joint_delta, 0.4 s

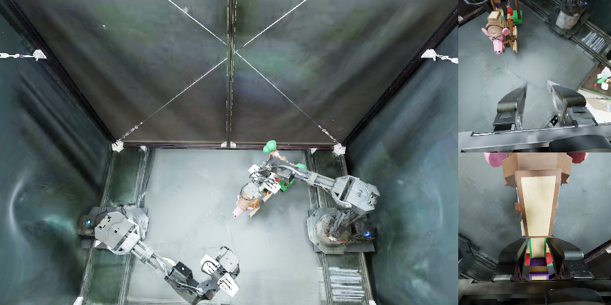R joints -32 3 18 9 67 -81, 166 -147 113, -11 9 -99, 69 72 -1, 31. L joints -33 21 -17 44 78 -88, -153 -21 221, 48 -51 -71, -68 -73 6, 37. Camera -223 8 1241, 45 -1 -89, 1 -100 2

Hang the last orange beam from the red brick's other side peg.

R476491509495502487469 L500500500500500500499
